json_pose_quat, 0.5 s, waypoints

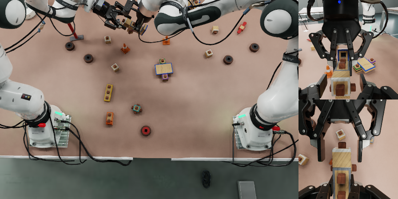R 437 80 180, 13 37 -92, 95 -31 1, 32. L 448 122 198, -30 -87 -39, -94 33 0, 64. Camera -264 -1 1123, 31 1 -95, 1 -100 0
{"right": {"position": [0.437, 0.080, 0.180], "rotation": [0.114, -0.793, -0.576, -0.165], "gripper": 0.032}, "left": {"position": [0.448, 0.122, 0.198], "rotation": [0.448, 0.481, -0.682, 0.319], "gripper": 0.064}}

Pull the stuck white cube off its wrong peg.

{"right": {"rotation": [0.114, -0.793, -0.576, -0.164], "gripper": 0.000}, "left": {"position": [0.449, 0.118, 0.193], "rotation": [0.446, 0.487, -0.677, 0.324], "gripper": 0.000}}
